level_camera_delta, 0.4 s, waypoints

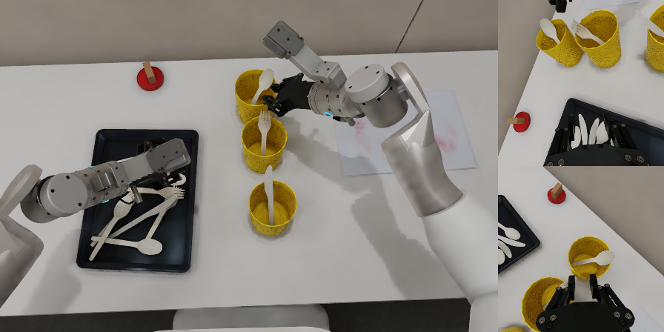R 44 685 428, -53 71 47, 61 -7 79, 22. L -142 719 307, 52 67 53, 38 37 -84, 43. Camera 852, 0 93 38, 100 0 0

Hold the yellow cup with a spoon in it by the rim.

R447516516473486469499 L473535430474521538500
